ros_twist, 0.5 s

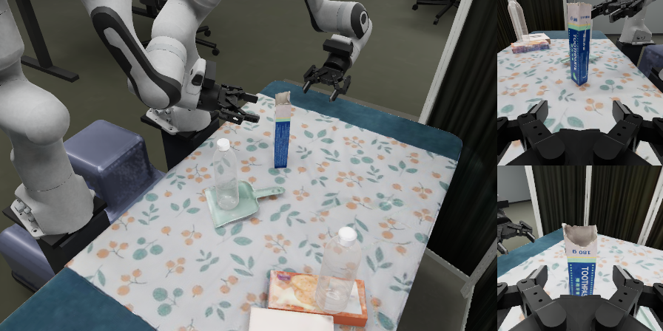R 295 197 192, 78 55 -31, 58 -82 0, 85. L 352 470 113, -1 -93 -37, -100 1 0, 85. Camera 783 -574 806, -41 62 -67, 83 55 0

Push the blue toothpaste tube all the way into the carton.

right_twist: {linear: {x: 0.001, y: 0.000, z: 0.000}, angular: {x: 0.00, y: 0.00, z: 0.00}}
right_gripper: {position: 0.085}
left_twist: {linear: {x: 0.000, y: 0.000, z: 0.000}, angular: {x: 0.00, y: 0.00, z: 0.00}}
left_gripper: {position: 0.085}
